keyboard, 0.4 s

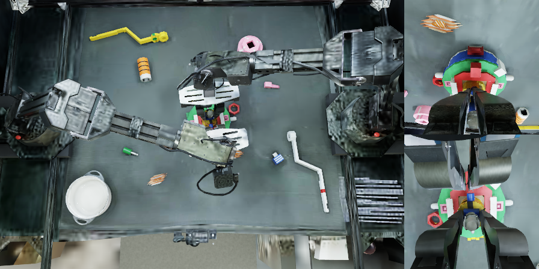R 22 893 274, 3 98 -21, -99 0 -11, 22. L 33 896 230, -5 91 42, -98 3 -18, 0. Camera 990, 0 97 24, 100 0 0

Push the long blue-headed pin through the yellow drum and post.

R> x22 L> d1 r3 s8
